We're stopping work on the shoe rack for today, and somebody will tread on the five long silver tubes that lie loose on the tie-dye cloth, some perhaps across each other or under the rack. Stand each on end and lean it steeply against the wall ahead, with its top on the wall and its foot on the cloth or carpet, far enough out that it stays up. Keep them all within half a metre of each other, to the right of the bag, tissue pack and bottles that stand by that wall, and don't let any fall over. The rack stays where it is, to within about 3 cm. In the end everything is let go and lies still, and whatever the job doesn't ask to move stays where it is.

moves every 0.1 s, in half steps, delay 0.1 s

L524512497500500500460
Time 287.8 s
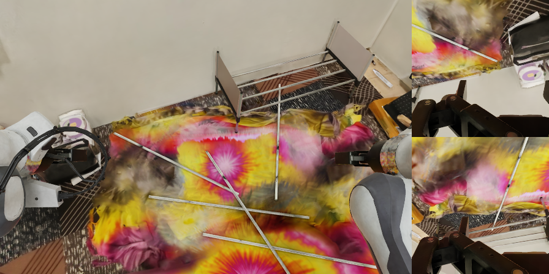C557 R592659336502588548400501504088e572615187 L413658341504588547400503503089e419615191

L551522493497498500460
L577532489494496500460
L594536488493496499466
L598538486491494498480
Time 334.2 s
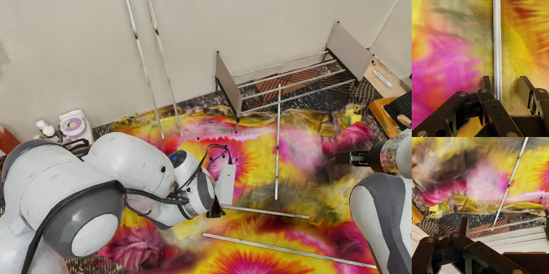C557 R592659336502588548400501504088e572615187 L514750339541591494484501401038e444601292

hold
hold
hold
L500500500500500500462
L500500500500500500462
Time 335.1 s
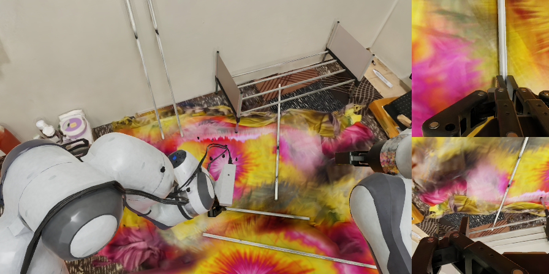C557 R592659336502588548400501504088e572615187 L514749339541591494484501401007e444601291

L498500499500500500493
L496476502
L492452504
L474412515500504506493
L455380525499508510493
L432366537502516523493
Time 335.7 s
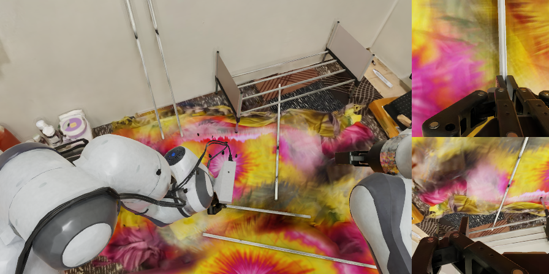C557 R592659336502588548400501504088e572615187 L513743341541591495482502402007e442598287

L420362542504522532493
L416374544509526539493
L417386548512528542493
L421396559513530543493
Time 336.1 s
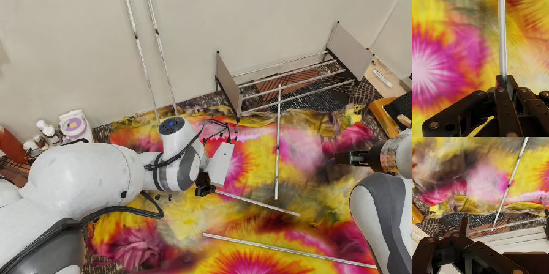C557 R592659336502588548400501504088e572615187 L501721348525597494467503406007e435591271

L422402567513530543493
L418408578516530543493
L416408584519530540493
L414410589522530539493
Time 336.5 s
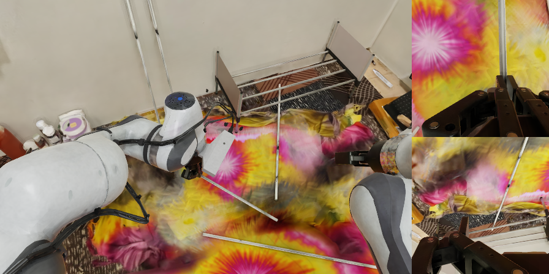C557 R592659336502588548400501504088e572615187 L490706356505600500450502413007e432589264

L412410591523530538493
L410412594524534539493
L407412597526534538493
L407414600529534537493
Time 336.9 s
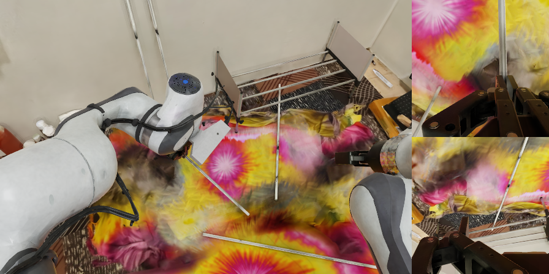C557 R592659336502588548400501504088e572615187 L479694368488598513436503423007e430588261

L408416603530534536493
L414426598528532532493
L424434593526530528493
L435442586526526522493
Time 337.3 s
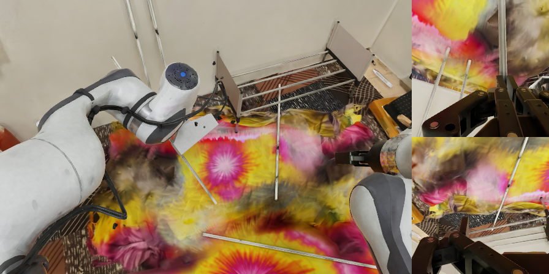C557 R592659336502588548400501504088e572615187 L468684378478594527426501433007e429588258

L439448587527526520493
L438450589527526520493
L439454584526526519493
L439458584527526518493
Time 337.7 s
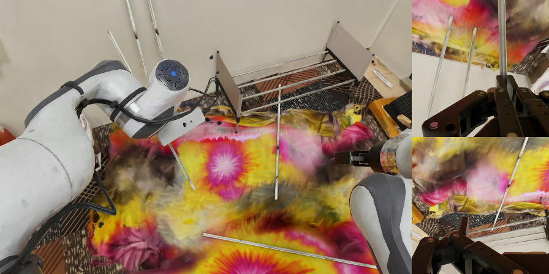C557 R592659336502588548400501504088e572615187 L460676388474588541418502443007e428588257

L438460586529526519493
L441462581527526518493
L441466581525524516493
L443470586527524515493
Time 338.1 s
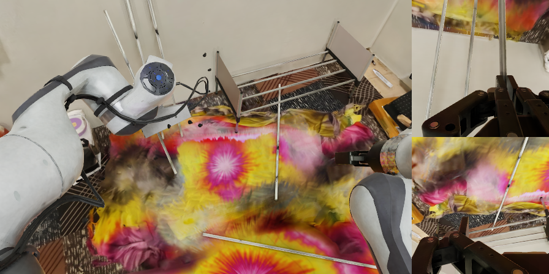C557 R592659336502588548400501504088e572615187 L452671399473579554412502453007e427588258

L442472593527524515493
L459486573519518511493
L462498578513512506493
L466504589512508505493
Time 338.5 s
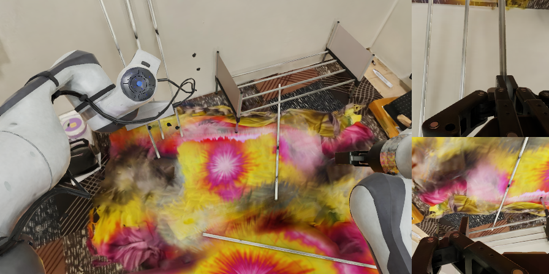C557 R592659336502588548400501504088e572615187 L444665408474571565407501462007e426588259

L461504608512508505493
L467506601510506503493
L471522602507504504493
L477534596506504502493
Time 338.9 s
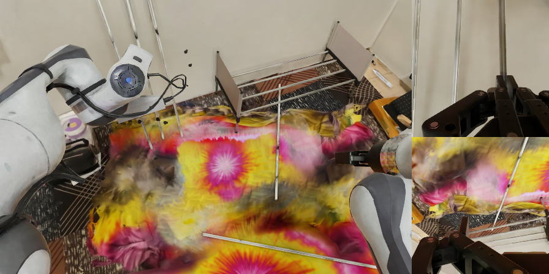C557 R592659336502588548400501504088e572615187 L438665416475568569406501465007e425588265

L483534585
L489540572
L492542559
L497536547
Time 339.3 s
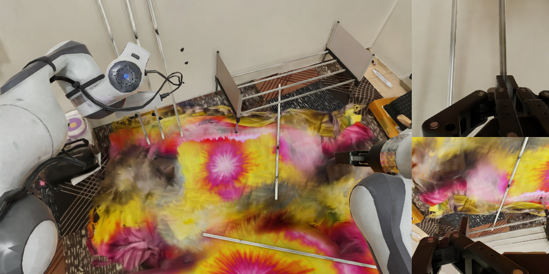C557 R592659336502588548400501504088e572615187 L435670423475568569406500466007e424590273

L498534540
L499532536
L497528534
L497528534
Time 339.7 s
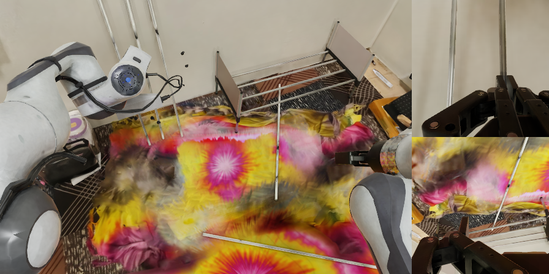C557 R592659336502588548400501504088e572615187 L435673424475568569406500466007e424591275

L498528533
L498526533
L498526533
L498526533
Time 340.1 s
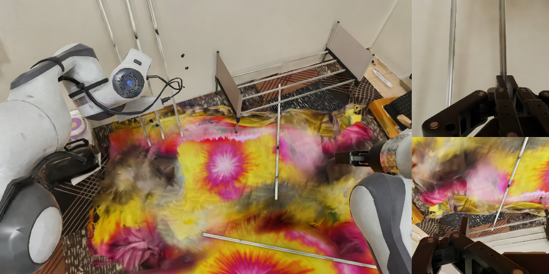C557 R592659336502588548400501504088e572615187 L435675424475568569406500466007e424591276

L498524533
L500522531
L500520531
L500516531
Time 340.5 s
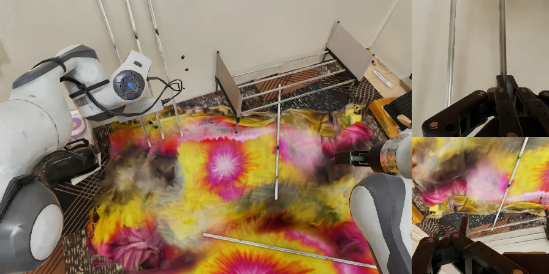C557 R592659336502588548400501504088e572615187 L435677424475568569406500465007e424591277

L500514531
L500514531
L500514531
L500514531
L500514531
L500514531
L499514528
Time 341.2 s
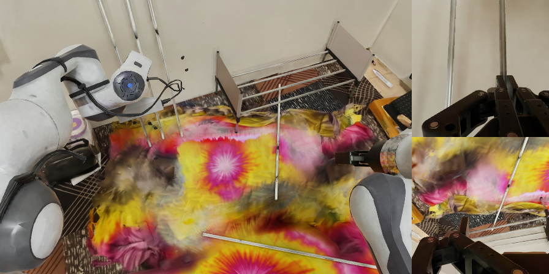C557 R592659336502588548400501504088e572615187 L435677425475567570406501466007e424592278

L503512521
L505506512
L505500504
hold
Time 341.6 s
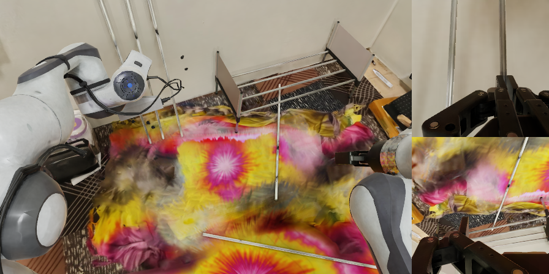C557 R592659336502588548400501504088e572615187 L435678428476566571406501466007e424593281

hold
hold
L500502497499500502540
L500502497499500502540
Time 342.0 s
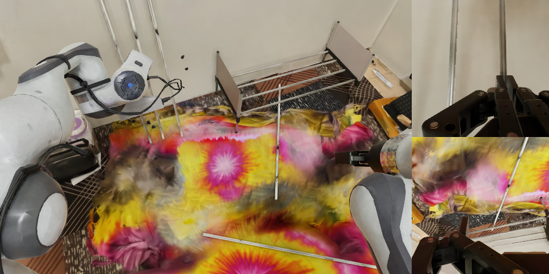C557 R592659336502588548400501504088e572615187 L435678428476566571406501466007e424593281

L500500497499500502540
L501498496499500502532
L505488488500500500519
L508478478500500500508
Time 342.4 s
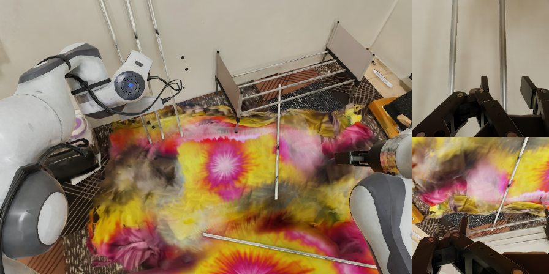C557 R592659336502588548400501504088e572615187 L435679428476566571406501467050e424593281

L519466453
L530452431
L524456429
L531464411494494500500
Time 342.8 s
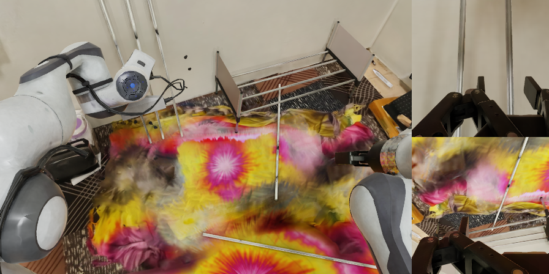C557 R592659336502588548400501504088e572615187 L438676427477565572405502468050e424592279

L535478396490490499500
L546486387487490500500
L536490402489492501500
L537496400486492501500
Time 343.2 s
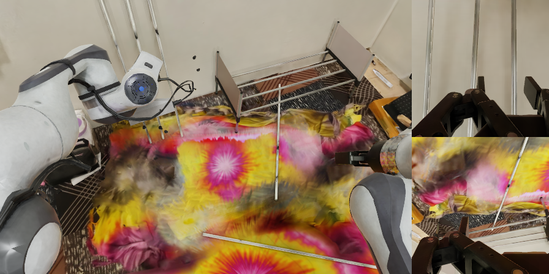C557 R592659336502588548400501504088e572615187 L446673419477567571406503466050e426590272

L537504398483488499500
L544510393480486499500
L534506408484490500500
L538508406481488497500
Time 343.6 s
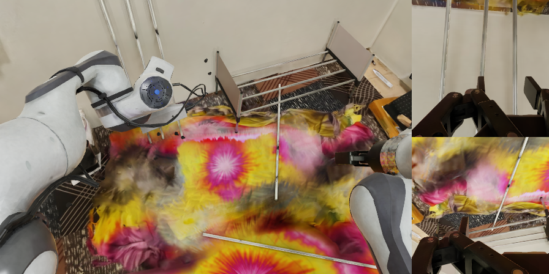C557 R592659336502588548400501504088e572615187 L453673410475571566408504461050e427589266

L539512405478484495500
L545518397475482495500
L537512410479488498500
L539514410480488496500
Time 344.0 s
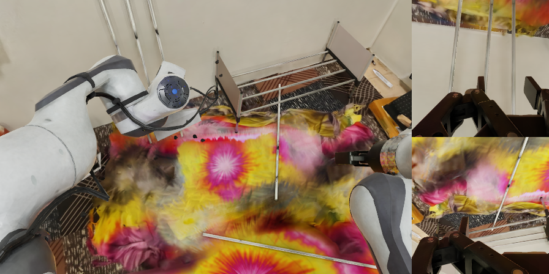C557 R592659336502588548400501504088e572615187 L461676401473576559411504454050e428588263

L541516409477486493500
L547518401475482492500
L537512416480486493500
L541512417480486493500
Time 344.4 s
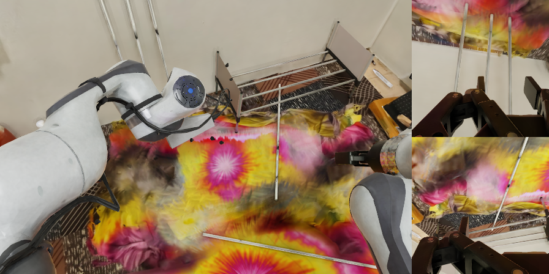C557 R592659336502588548400501504088e572615187 L470679391473583549414503448050e430588262

L546514415479482490500
L553520406478480489500
L543516421481484492500
L547520419481484492488
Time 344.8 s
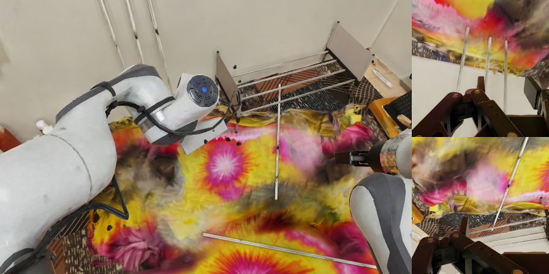C557 R592659336502588548400501504088e572615187 L478682383474587541419503442050e431588261

L551524418478484489488
L559530411475482486488
L549526426479486490500
L552528426478484489500
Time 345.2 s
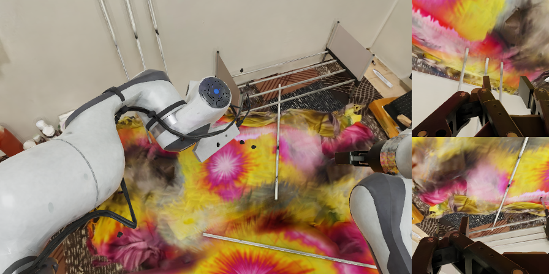C557 R592659336502588548400501504088e572615187 L484684376476591535423504437038e432588261

L555532423476482488500
L564536415475482486500
L551528428478486489500
L553530425478486489500
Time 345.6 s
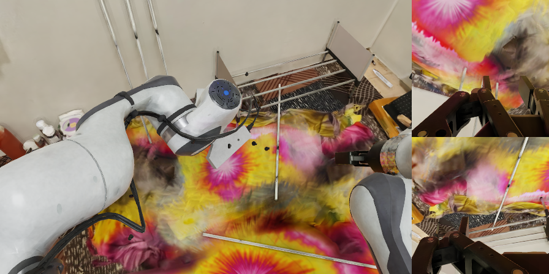C557 R592659336502588548400501504088e572615187 L493689367480595526428504430038e433589262

L556530422478484486500
L565534414476482485500
L551528425479486488500
L553528425479486488500
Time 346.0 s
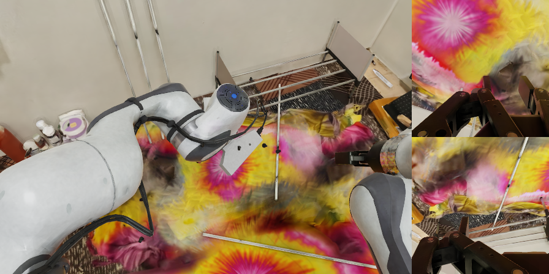C557 R592659336502588548400501504088e572615187 L501693360485597518434504425038e435589264

L556530422478486486500
L565534414477484483500
L554528427482486487500
L556530427482486484500
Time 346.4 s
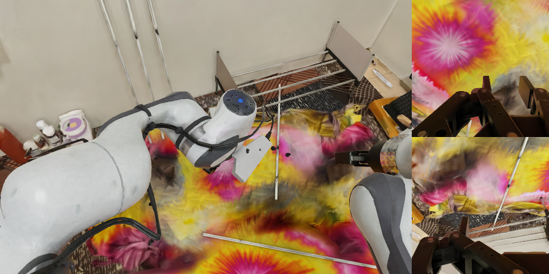C557 R592659336502588548400501504088e572615187 L508697353490599512439503421038e436590265

L562534424481486482500
L567538418480484480500
L551534428485488484500
L551536425485486484500
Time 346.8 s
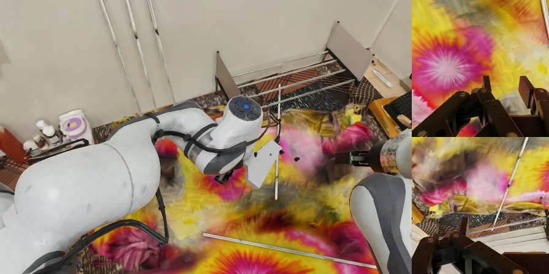C557 R592659336502588548400501504088e572615187 L517701346497600505445503416038e437590266

L553538422484484481500
L560540414483484480500
L545534425485488484500
L545536425485486484500
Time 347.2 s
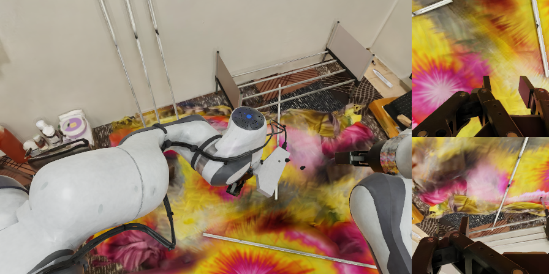C557 R592659336502588548400501504088e572615187 L525706339505600500452503413038e439591268

L549538424486484483500
L557542417486482480500
L544534427487486484500
L542536426487486484500
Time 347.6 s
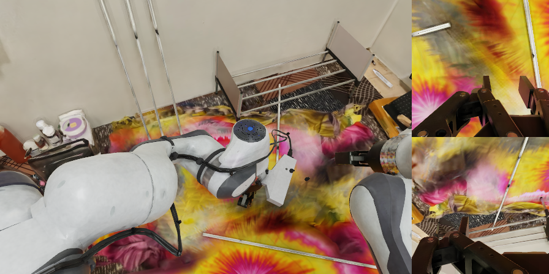C557 R592659336502588548400501504088e572615187 L534711332513599497458503409038e441592269

L544538427487486481500
L552544421487484478500
L537536432489486485500
L537540432489486485500
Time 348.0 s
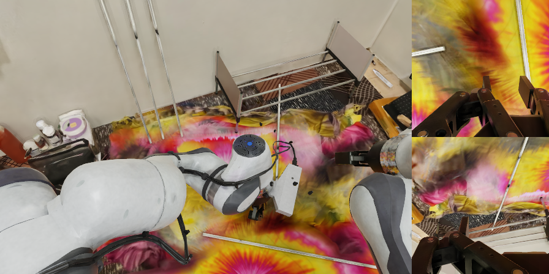C557 R592659336502588548400501504088e572615187 L543717323524597494465503406038e444593271

L543542431489484482500
L549546426488484480500
L534540435490488487500
L533546436492490488500
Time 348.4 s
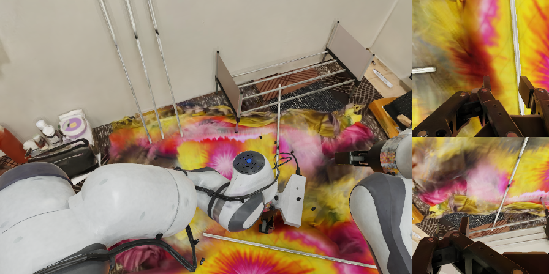C557 R592659336502588548400501504088e572615187 L550722317532595493471502404038e447595274

L537548437492488488500
L542550436492488488500
L531544442492490491500
L521544450492492494500
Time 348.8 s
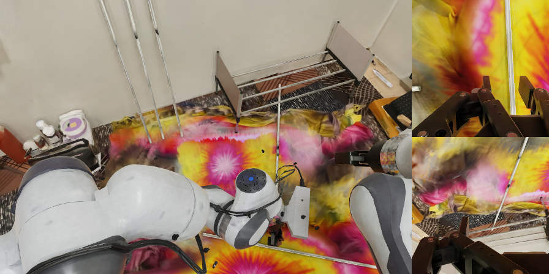C557 R592659336502588548400501504088e572615187 L557729310538592493476502403038e452598278

L515540460494494495500
L511536465494496498500
L512530468494496498500
L510524472496496499500
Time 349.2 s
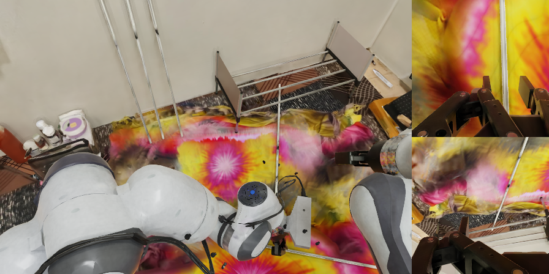C557 R592659336502588548400501504088e572615187 L560736306540591493478502403038e457602282

L508518478
L504516480
L503514481
L501514483
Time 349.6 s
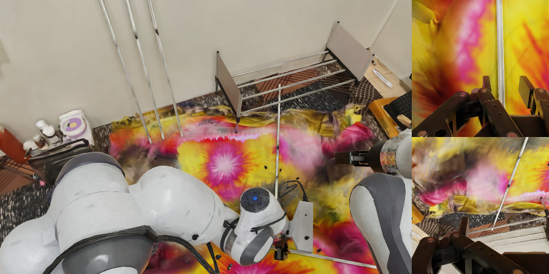C557 R592659336502588548400501504088e572615187 L563739304541591492478501402038e460604284

L501514483496496499500
L500510484
L498506487
L496500486
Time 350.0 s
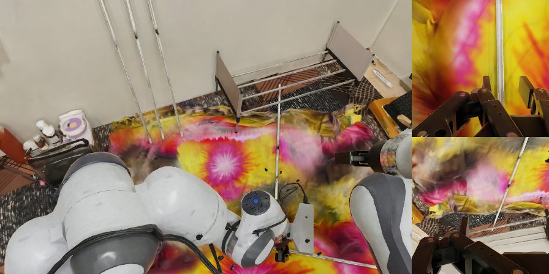C557 R592659336502588548400501504088e572615187 L563741303541591492479501402038e461605284

L495498488
L493496486
L493496486
L493496486
L493496486
L493496486
L493496486
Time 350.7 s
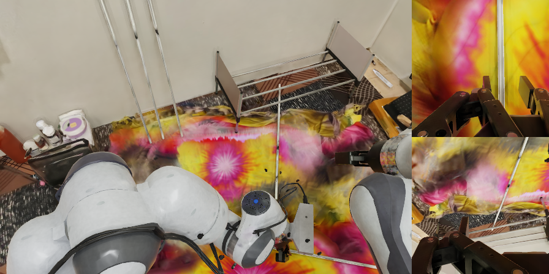C557 R592659336502588548400501504088e572615187 L564742303541591492480501402038e462606285

L493496486
L492496491
L490498497
L490498499
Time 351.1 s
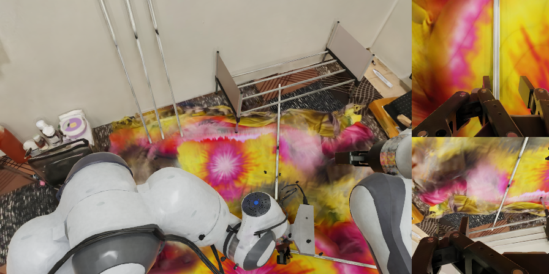C557 R592659336502588548400501504088e572615187 L564742301542591491481499402038e462606285

L490496502
L492494504
L495494503
L495494503
L495494503
L495494503
L495494503
L495494503
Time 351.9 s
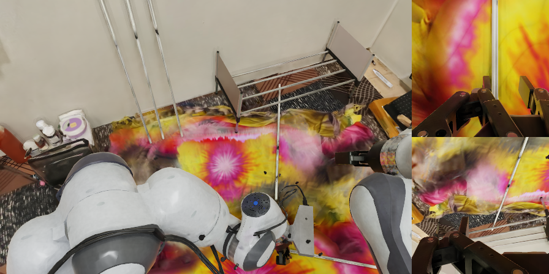C557 R592659336502588548400501504088e572615187 L564742301541591491480499402038e462606285

L495494503
L493494502
L493496502
L493498502
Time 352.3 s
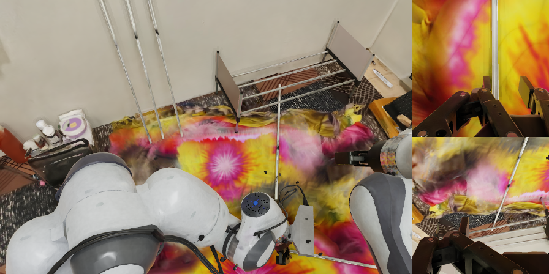C557 R592659336502588548400501504088e572615187 L563741301541591491480500402038e462605284

L496500502
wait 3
L499506504
L501510508
L502514510
L504520508
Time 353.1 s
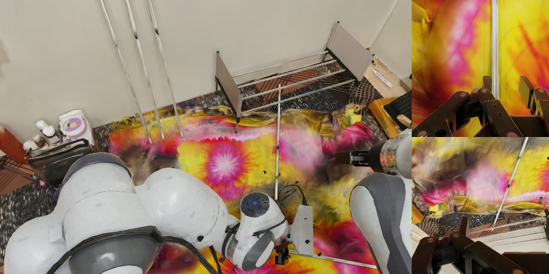C557 R592659336502588548400501504088e572615187 L563741302541591491480500402038e461605284

L505526507
L506528505
L509534505
L510538506
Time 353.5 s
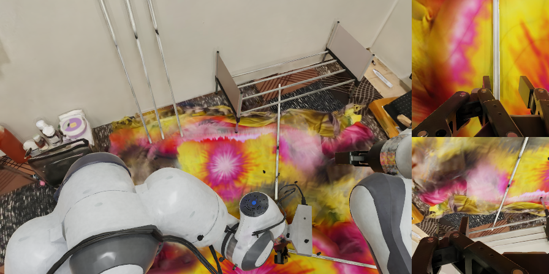C557 R592659336502588548400501504088e572615187 L562742302541591492480500402038e461605284

L512538505
L512538505
L515538504
L516534503
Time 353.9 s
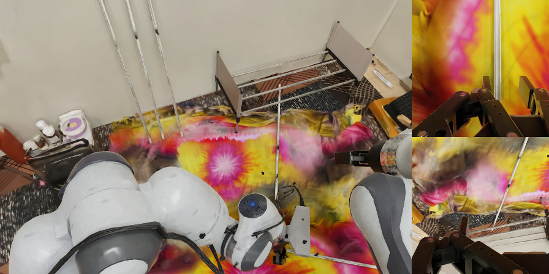C557 R592659336502588548400501504088e572615187 L562745302541591492480500402038e463607286

L517534504
L517532504
L519532506
L519532506
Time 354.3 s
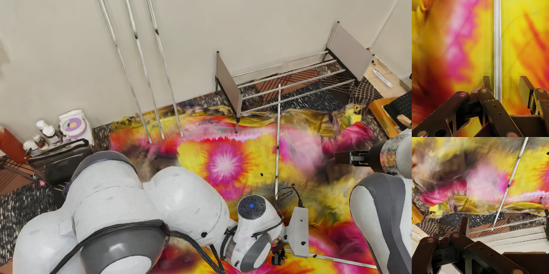C557 R592659336502588548400501504088e572615187 L561747302541591492480500402038e463608287

L520534504
L522534505
L522534505
L522534505
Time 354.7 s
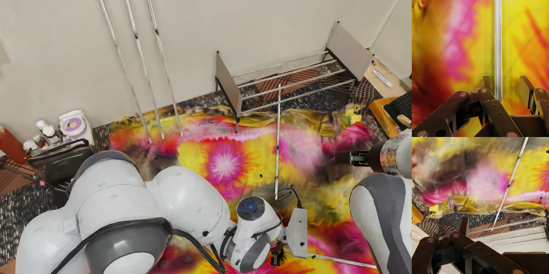C557 R592659336502588548400501504088e572615187 L561749302541591492480500402038e464609288

L522534505
L522534505
L520534504
L520536504
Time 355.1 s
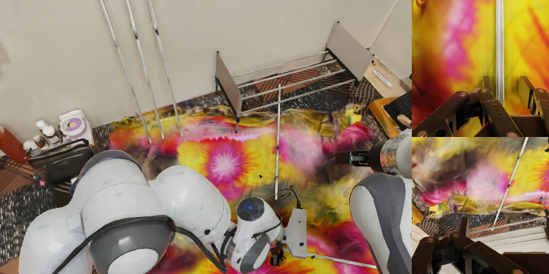C557 R592659336502588548400501504088e572615187 L561750302541591492480500402038e465610289

L500500500
hold
hold
hold
hold
